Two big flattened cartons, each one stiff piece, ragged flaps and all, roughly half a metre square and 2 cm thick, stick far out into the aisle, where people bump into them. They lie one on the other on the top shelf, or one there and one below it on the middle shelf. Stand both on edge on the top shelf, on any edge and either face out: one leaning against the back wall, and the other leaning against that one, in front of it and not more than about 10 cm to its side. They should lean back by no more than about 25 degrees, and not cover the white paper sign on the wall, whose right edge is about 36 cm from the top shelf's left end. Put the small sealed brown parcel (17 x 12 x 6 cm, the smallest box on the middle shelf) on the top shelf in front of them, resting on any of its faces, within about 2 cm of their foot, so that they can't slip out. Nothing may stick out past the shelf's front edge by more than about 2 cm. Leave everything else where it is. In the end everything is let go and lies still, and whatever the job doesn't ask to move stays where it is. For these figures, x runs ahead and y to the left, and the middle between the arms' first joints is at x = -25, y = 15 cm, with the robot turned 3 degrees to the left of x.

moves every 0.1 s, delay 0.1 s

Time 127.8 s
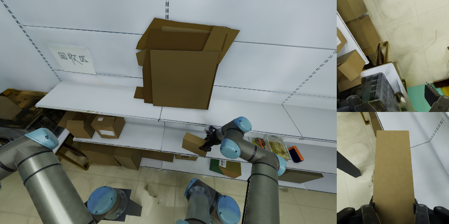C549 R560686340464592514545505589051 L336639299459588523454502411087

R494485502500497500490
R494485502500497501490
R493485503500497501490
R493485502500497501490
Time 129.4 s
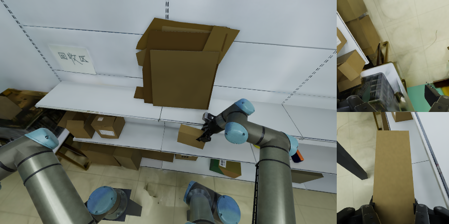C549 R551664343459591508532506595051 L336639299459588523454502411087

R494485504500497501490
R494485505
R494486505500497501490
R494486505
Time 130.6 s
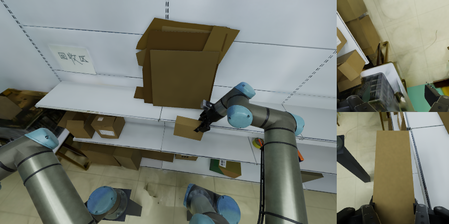C549 R545649349455589505523506597051 L336639299459588523454502411087

R494488510500498501490
R494488509501497501490
R494488509
R494488509
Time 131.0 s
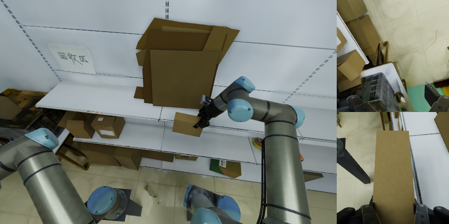C549 R543644352454589504520506598051 L336639299459588523454502411087

R494490511500499500490
R495493513
R495495515500498499490
R495495516
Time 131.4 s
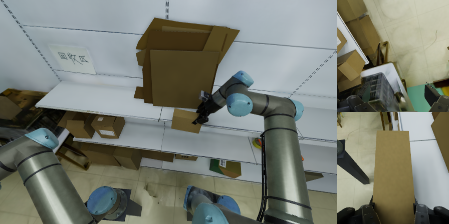C549 R541641356454589504519505598051 L336639299459588523454502411087

R495494516501499499490
R496494516
R496494516
R496495515501499500490
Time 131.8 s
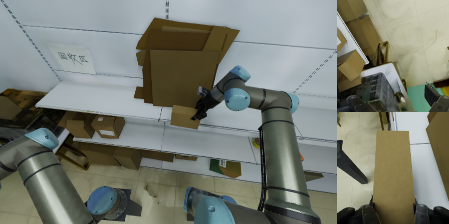C549 R540639362455589504518504598051 L336639299459588523454502411087

R495497515
R496500516
R496501518500500499490
R496501518
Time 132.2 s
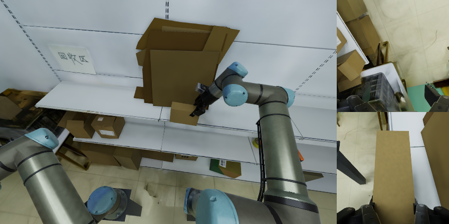C549 R539638367455589505518503598051 L336639299459588523454502411087

R496500517501500499490
R496501517
R496501517
R496501517500500499490
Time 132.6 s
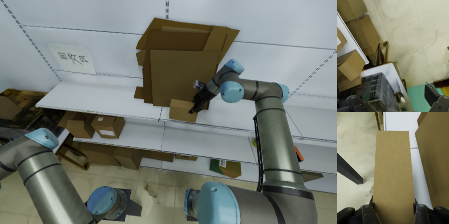C549 R538638373456590506518502598051 L336639299459588523454502411087

R498500511
R498501509
R498502509
R497503512501500499490
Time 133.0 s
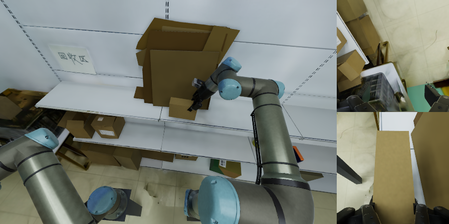C549 R537638377457590506518502598051 L336639299459588523454502411087

R498503512
R498502511
R498502510
R498502508
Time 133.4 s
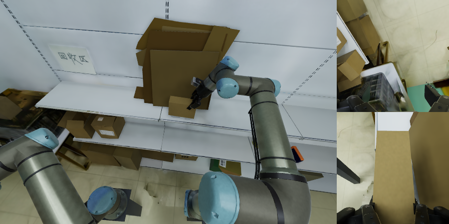C549 R536639381457590507518501598051 L336639299459588523454502411087

R498502507
R499502507
R498501507500501499490
R499502506
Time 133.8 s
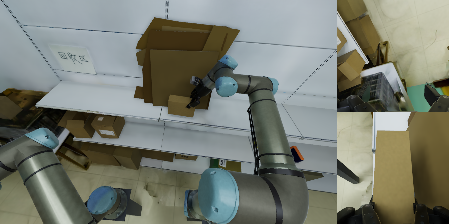C549 R536639383457590507518501598051 L336639299459588523454502411087

R498501505
R499502505
R499501505
R499501505
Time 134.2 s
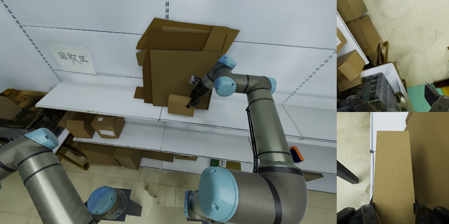C549 R535639385458590507519501598051 L336639299459588523454502411087

R499501504
R499501504
R499501503
R499501504
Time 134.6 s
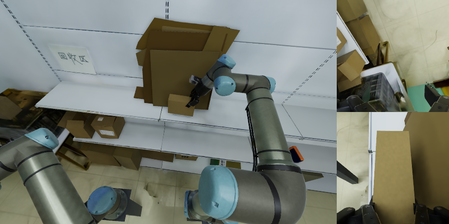C549 R535639386458590507519501598051 L336639299459588523454502411087

R499502504
R499502504501500500490
R499501503
R499501503
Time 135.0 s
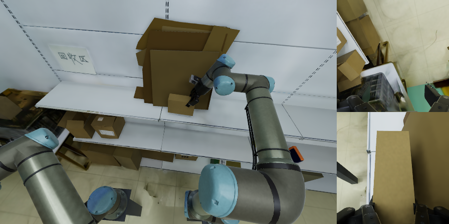C549 R535640387458590507519501598051 L336639299459588523454502411087

R499500503
R498501503
R499501503
R499501502
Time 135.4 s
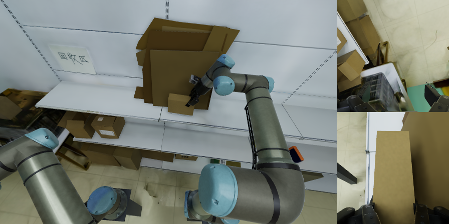C549 R535640388458590508519500598051 L336639299459588523454502411087

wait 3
R500503503
R500505504
R500507505
R500507504
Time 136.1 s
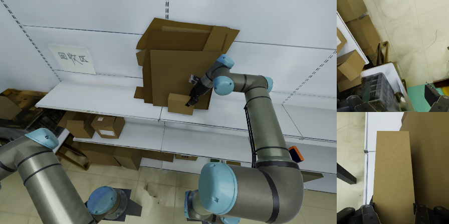C549 R535641389458590508519500598051 L336639299459588523454502411087

R500507504
R500506504
R500506503
R500505503
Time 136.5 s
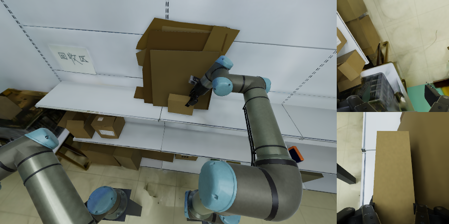C549 R535643390458590508519500598051 L336639299459588523454502411087

R500505502
R500504503
R500503502
R500503501
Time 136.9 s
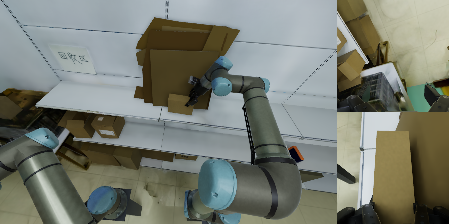C549 R535644391458590508519500598051 L336639299459588523454502411087

R500503500
R500504500
R500503500
R500503500
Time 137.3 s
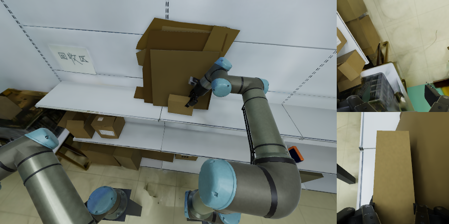C549 R535645392458590508519500598051 L336639299459588523454502411087

R500503500
R500503500
R500503500
R500503500
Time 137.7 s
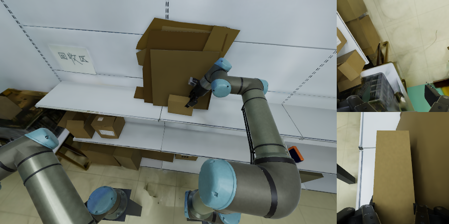C549 R536646392458590508519500598051 L336639299459588523454502411087

R500503500
R500503500
R500503500
R500502500
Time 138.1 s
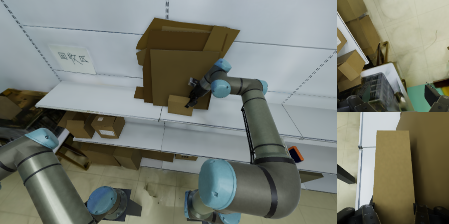C549 R536647392458590508519500598051 L336639299459588523454502411087

hold
hold
hold
R500501500500500499514
R500501500500500499513
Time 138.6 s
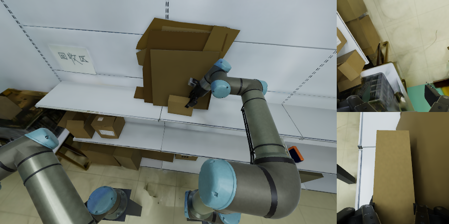C549 R536647392458590508519500598051 L336639299459588523454502411087

R500501500500500500513
R500500500500500500510
hold
hold
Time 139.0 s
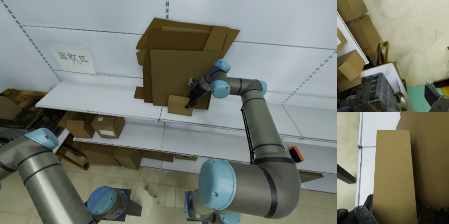C549 R535648392458591508519500598064 L336639299459588523454502411087

hold
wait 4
R500494499
R501488499
R502484499
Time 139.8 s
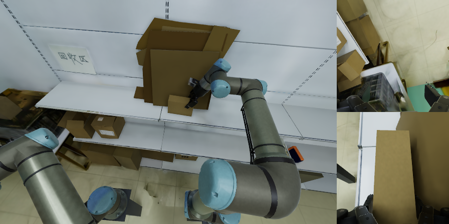C549 R536646392459591508519500598064 L336639299459588523454502411087

R503484500
R504484500
R504484500
R503487500
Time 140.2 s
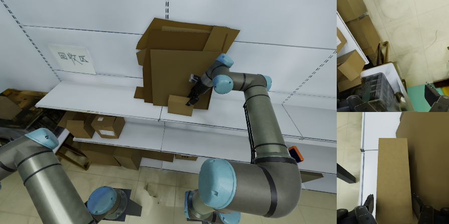C549 R536640391459591508519500598064 L336639299459588523454502411087

R503488499
R504487497
R505485496
R505484496
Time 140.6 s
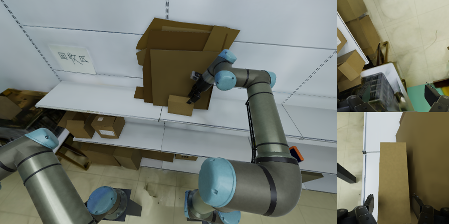C549 R537636391459591508519500598064 L336639299459588523454502411087

R504483496
R504483496
R503486497
R504486496
